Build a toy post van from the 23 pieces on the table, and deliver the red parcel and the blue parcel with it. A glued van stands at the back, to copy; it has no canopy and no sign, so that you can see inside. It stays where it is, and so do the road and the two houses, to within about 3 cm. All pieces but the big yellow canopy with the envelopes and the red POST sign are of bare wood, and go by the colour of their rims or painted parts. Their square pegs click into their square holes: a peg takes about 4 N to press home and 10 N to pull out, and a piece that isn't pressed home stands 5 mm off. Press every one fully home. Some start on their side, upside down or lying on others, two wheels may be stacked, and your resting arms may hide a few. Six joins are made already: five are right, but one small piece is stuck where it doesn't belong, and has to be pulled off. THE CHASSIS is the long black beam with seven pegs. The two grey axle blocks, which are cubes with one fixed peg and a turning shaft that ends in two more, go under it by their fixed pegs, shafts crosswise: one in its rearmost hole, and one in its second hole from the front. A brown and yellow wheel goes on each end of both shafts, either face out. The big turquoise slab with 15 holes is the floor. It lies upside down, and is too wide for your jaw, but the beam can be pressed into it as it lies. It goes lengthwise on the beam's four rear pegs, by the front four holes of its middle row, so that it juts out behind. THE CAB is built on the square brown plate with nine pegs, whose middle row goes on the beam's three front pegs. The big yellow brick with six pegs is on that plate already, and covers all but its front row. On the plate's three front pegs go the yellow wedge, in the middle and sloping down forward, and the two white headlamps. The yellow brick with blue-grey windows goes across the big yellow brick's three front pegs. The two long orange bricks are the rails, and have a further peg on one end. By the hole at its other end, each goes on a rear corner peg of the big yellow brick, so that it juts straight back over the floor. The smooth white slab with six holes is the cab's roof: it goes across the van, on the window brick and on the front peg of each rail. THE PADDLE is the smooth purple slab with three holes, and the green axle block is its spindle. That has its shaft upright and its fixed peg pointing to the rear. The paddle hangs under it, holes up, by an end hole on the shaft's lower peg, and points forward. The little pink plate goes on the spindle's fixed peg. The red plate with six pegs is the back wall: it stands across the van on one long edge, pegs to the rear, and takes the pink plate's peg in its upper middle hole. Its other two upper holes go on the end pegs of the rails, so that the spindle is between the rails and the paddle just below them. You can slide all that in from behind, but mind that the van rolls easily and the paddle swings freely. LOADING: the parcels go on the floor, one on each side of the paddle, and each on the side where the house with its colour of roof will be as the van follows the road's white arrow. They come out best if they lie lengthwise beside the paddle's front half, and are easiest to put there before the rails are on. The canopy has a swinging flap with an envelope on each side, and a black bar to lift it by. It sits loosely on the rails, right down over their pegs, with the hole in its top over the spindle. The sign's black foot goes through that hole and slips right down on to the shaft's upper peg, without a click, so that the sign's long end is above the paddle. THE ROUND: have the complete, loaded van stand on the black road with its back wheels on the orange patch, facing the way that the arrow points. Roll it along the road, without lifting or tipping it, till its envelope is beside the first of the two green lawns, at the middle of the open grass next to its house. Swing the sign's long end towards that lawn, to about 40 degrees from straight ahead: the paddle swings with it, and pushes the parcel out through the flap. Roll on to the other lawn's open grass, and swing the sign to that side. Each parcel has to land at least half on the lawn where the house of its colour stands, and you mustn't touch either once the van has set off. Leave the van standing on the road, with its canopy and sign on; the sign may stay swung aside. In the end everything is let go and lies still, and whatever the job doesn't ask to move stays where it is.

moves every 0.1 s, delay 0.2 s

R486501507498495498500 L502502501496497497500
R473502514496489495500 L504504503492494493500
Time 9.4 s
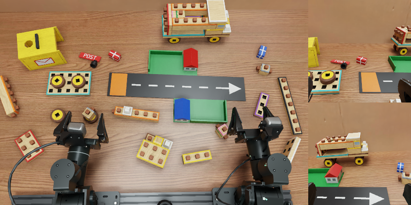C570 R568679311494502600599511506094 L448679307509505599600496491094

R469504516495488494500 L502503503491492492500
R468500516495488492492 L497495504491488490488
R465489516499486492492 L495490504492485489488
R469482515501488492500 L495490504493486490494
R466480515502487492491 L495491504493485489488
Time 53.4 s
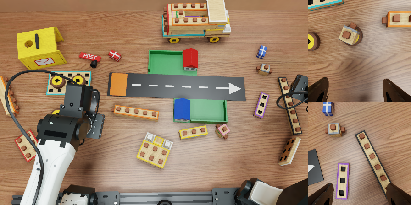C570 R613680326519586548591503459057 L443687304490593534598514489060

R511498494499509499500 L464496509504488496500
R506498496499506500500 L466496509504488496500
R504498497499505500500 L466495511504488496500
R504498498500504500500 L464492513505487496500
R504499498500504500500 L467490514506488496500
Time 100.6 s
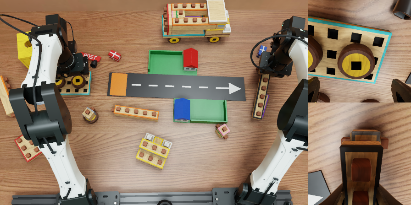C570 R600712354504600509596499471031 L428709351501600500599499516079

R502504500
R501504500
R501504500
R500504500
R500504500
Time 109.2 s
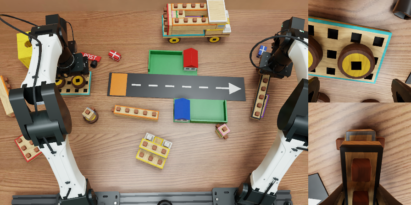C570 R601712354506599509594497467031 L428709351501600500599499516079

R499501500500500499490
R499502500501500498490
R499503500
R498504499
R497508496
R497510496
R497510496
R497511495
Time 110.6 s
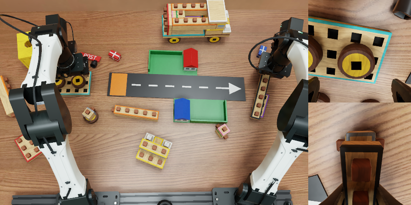C570 R601713354508599510594496467031 L428709351501600500599499516079

R500502499
R500502500
hold
hold
R499501500500501499490
R499501500500501498490
R498502499
hold
R500501499
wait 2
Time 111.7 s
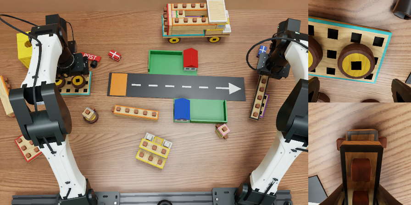C570 R600714354509599510594495466031 L428709351501600500599499516079

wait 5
R501498501
R501497501501499500490
R501497502
R501498501
R502498501
R503498500
R503498500
R503498500
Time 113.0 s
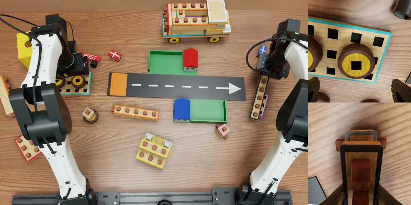C570 R600714354510599510594494466031 L428709351501600500599499516079

R503498500
R502498500
R502498500
R502498500
R502498500
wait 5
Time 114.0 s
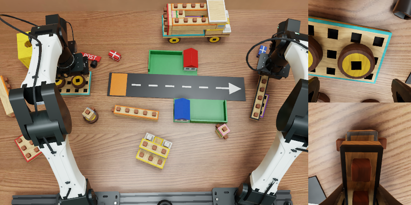C570 R600714354510599510594494467031 L428709351501600500599499516079

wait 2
R500501500
hold
R501502500
R501503500
R500504499
R500505499
R499506497
R499506497
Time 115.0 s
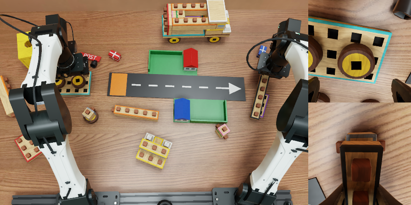C570 R601714354510599511594494467031 L428709351501600500599499516079

R499508496498501500490
R500508497
R500507497
R499507497
R499507497
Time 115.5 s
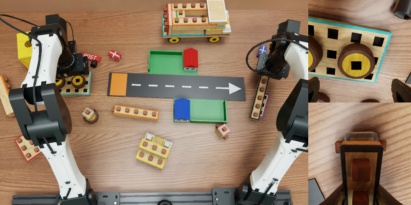C570 R601715354510599511594494467031 L428709351501600500599499516079

R499507496
R499507497
R499507497
R499507497
R499506497
R499506497
R499506498
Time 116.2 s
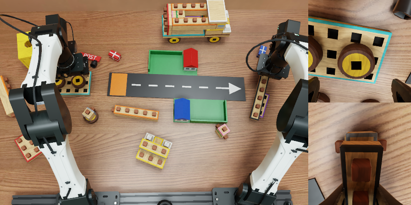C570 R601715354510599511594494467031 L428709351501600500599499516079

R499506498
R499506498
R499506498
R499506498
R499506498
R499506498
R499506498
R499506498
R502504500499501499490
R505502503501501498490
R506501504
R508500505502502497490
R509499507502502497490
R510498507503502497490
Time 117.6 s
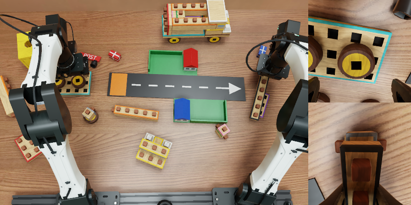C570 R601715354510599511594494466031 L428709351501600500599499516079

R507500505502501498490
R505502503500501499490
R502503502
R501505500499500500490
R499506498498500501490
R499507498
R499507498
R499507498
R499507498
R499507498
R499507498
R499507498
R499507498
R499507498
R499507498
R499507498
R499507498
R499507498
R499507498
R494506500499499502490
R490505502500498502490
R489505503500498503490
R488505503500498503490
R487505504500498504490
R485505505501498505490
R488505503500498504490
R491506502499499503490
R493506501499499502490
R496507499499500501490
R498507498498500500490
R499508497
R499508498
R498508498
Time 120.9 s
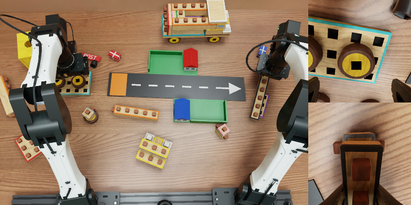C570 R601715354511599512594494466031 L428709351501600500599499516079

R498508498
R498508498
R498508498
R498508498
R498508498
R498508498
R498508498
R498508498
R498508498
R498508498
R498508498
R499502499499500500490
R500496501
R499493500
R498490500
R498489502
R498489502
R499490503
R499490503
R499490503
R499490505
R500491507503499499490
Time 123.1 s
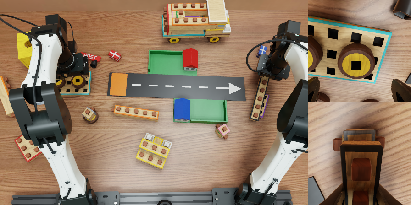C570 R601714353510599509594494465031 L428709351501600500599499516079

R500492507503499499490
R500494505
R499495504
R499496503
R500496502
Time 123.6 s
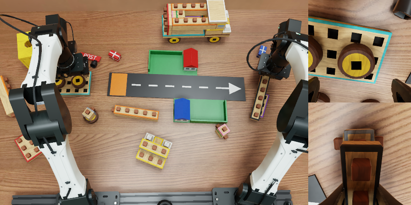C570 R601713353510599510594494465031 L428709351501600500599499516079

R501497502
R501497501
R501497501
R501497501
R501498501
R501498501
R501498500
R500498500
R500498500
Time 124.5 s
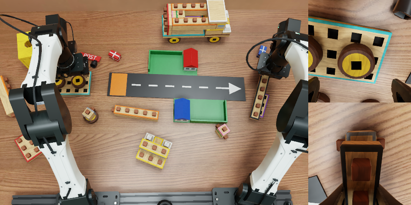C570 R600713354510599511594494466031 L428709351501600500599499516079

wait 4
R500502499
R500503499
R500503499
R500504498
R500505497
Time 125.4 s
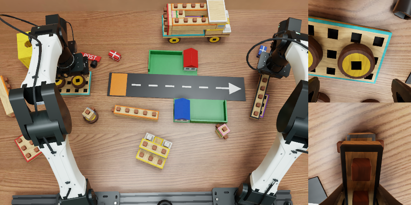C570 R601712355511599512594494466031 L428709351501600500599499516079

R500505497
R500505497
R499506496
R499506496
R499506496
R499505496
R499505496
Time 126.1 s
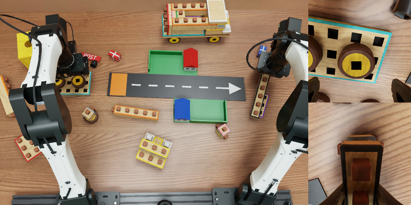C570 R601712355511599513594494466031 L428709351501600500599499516079

R500504497
R500503498
R500502499
R500502499
R500502499
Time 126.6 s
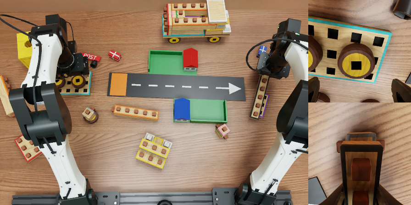C570 R600713354511599512594494466031 L428709351501600500599499516079

R500502499
hold
R500501499
R499501497
R499501498
R500500499
R500498501
R500499501
R501499502
R501498502
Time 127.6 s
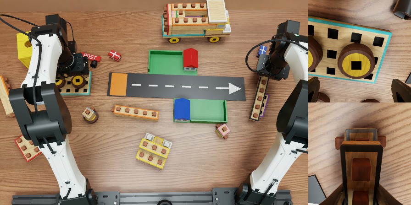C570 R600714353510599510594494466031 L428709351501600500599499516079

R501498502
R501498502
R501498502
R500498501
R500498501
R500498501
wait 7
R502497501
R503496501502501501490
R503496501
R502497501
hold
hold
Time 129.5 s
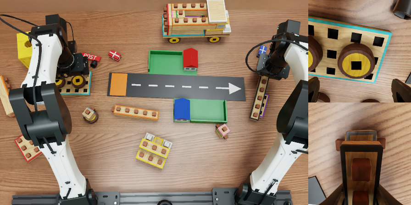C570 R600713354511599512594494466031 L428709351501600500599499516079

hold
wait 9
R500501499
R500502499
R500502499
R500502500
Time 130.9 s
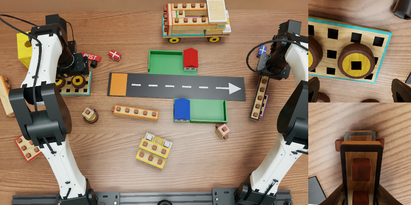C570 R601714353510599512594495466031 L428709351501600500599499516079

hold
R501502500
R500503500
R500503500
R500503500
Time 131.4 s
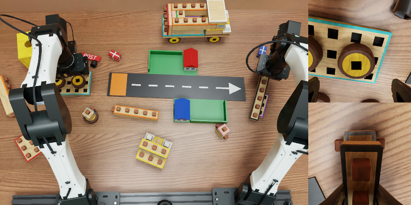C570 R601714354510599512594495465031 L428709351501600500599499516079

R500504500
R500505499
R500507498498500500490
R500509497
R500509498
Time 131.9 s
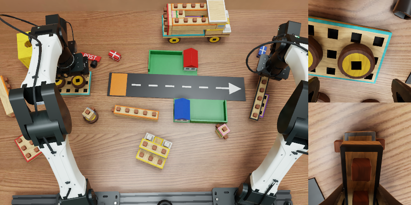C570 R601714354510599513594495465031 L428709351501600500599499516079

R500509497
R500509497
R500509497
R500509498
R500509498
R500508498
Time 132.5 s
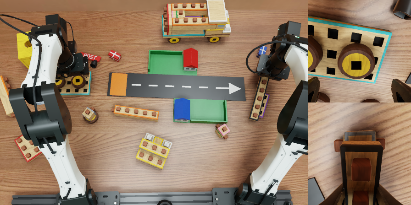C570 R601714354510599513594495465031 L428709351501600500599499516079

R500508498
R500508498
R499507499
R499507499
R499506499
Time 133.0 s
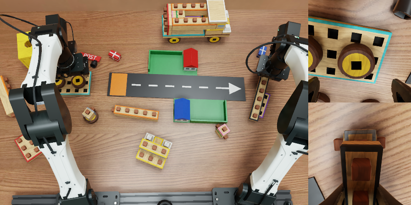C570 R601715353510599512594495465031 L428709351501600500599499516079

R499506499
R499506499
R499506499
R499506499
R499506499
R499506499
R499506499
R496505502500500501490
R493503505501500501490
R492502507502500502490
R493501509503501502490
R493501510503501502490
R491501510503501502490
R493502507501501502490
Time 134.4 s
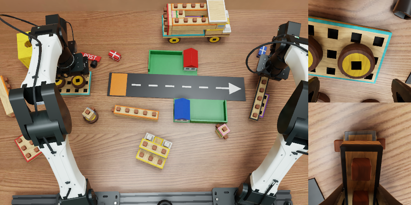C570 R601715354510599514594495465031 L428709351501600500599499516079

R495504504500502501490
R496505502
R498506500498502500490
R499507497497503500490
R499507497497503500490
R499507497497503500490
R498507497497503500490
R498507497497502500490
R498508497497502500490
R498507497497502501490
R498507498498502501490
R498507498
R498507498
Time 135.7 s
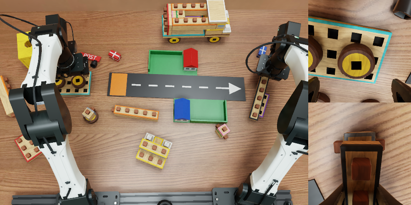C570 R601715354511599513593495465031 L428709351501600500599499516079

R498506498
R498506498
R498506498
R498506498
R499506498
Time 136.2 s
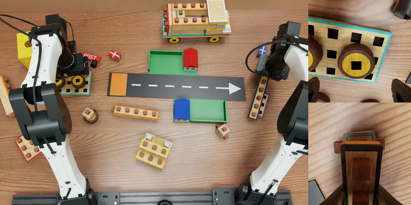C570 R601715354511599513593495463031 L428709351501600500599499516079

R499506498
R499506498
R499506498
R495506499
R492506500499499503490
R489506500499498503490
R487506501499497504490
R486506501499497504490
R484507502500497505490
R487507501499497504490
R490507500499498503490
R493507499499498502490
R496507498498499501490
R498507497498499500490
R499507497
R499507497
R498508497
R498508498
R498507497
R498508497
R498508498
R498508497
R498508497
R498508497
R498507497
R498508497
R498508498
R498508497
R499502499499500500490
R500496501
R498494500501500498490
R497491501503499495490
R496492499502498495490
R497492498502498497490
R497492499502498498490
R497492500502498499490
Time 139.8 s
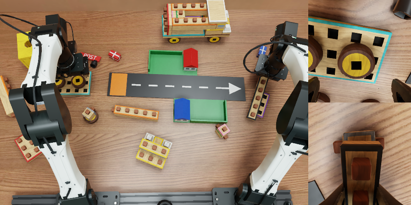C570 R600715354514598513592492462031 L428709351501600500599499516079

R498492500502498499490
R497492500502498499490
R497492500502498499490
R498492500502498499490
R498492500502498499490
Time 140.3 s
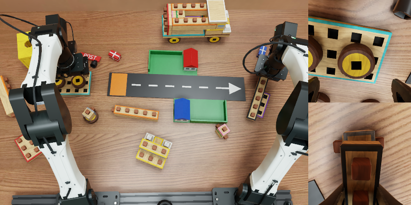C570 R600715353514598513592492461031 L428709351501600500599499516079

R498492501502498499490
R499492502
R499492502
R500492503
R500493503
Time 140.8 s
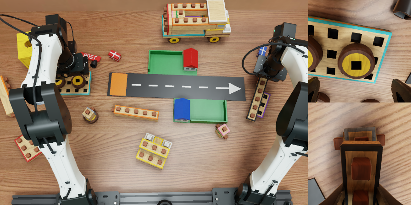C570 R600715353515598513592491462031 L428709351501600500599499516079

R500493503
R500493503
R501493503
R501494502
R501495502
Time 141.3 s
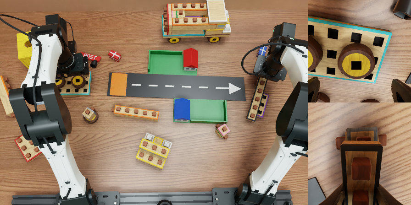C570 R599714353515598514593491463031 L428709351501600500599499516079

R501497502
R501499501
hold
R499499499501499500490
R497500497502498500490
R495501494502497501490
R493503492501496501490
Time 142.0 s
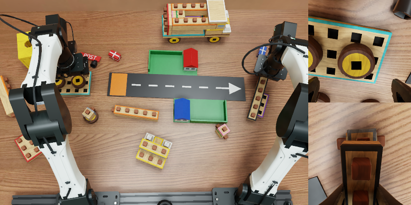C570 R599713353515598516593491463031 L428709351501600500599499516079

R493505491500496501490
R494506494500497501490
R496505496
R497505498
R497504498
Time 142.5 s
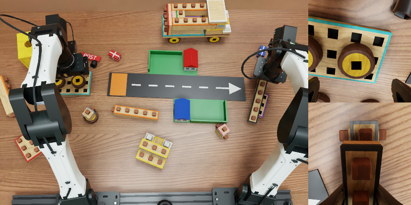C570 R598713351515597518594492466031 L428709351501600500599499516079

R498504499
R498504499
R498503499
R498503499
hold
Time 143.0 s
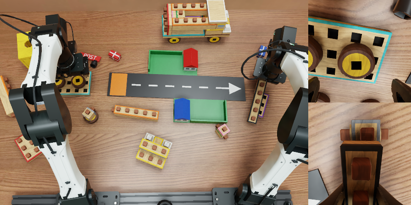C570 R598714351514597518594492467031 L428709351501600500599499516079

hold
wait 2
R498501497
R496502495499502500490
R496502495
R498502497
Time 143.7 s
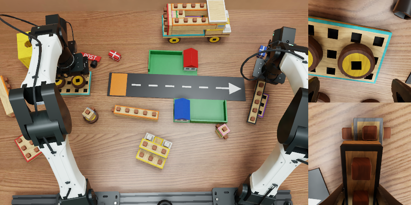C570 R597714350514597518594493467031 L428709351501600500599499516079

R500501498
hold
hold
hold
hold
hold
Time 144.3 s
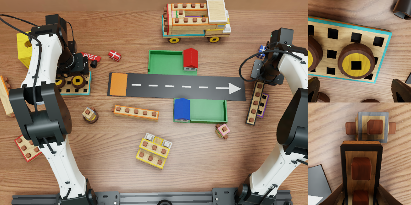C570 R596714350514598517594493467031 L428709351501600500599499516079

hold
hold
R500496499
R500491499
R505488504496499503490
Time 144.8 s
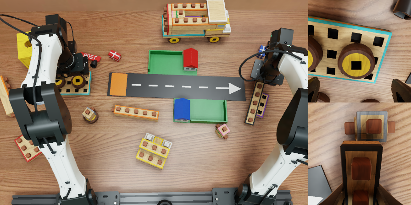C570 R596714349514598517594493466031 L428709351501600500599499516079

R510485510495498505490
R511487518498498504490
R513501517496498505490
R512510511492497506490
R512512511492497506490
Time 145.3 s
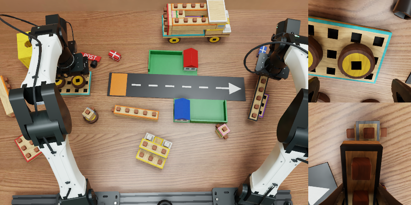C570 R597707351510599513594495466031 L428709351501600500599499516079

R512510512495497505490
R511510512495496505490
R510511511495496505490
R510513509495497504490
R508514506497497503490
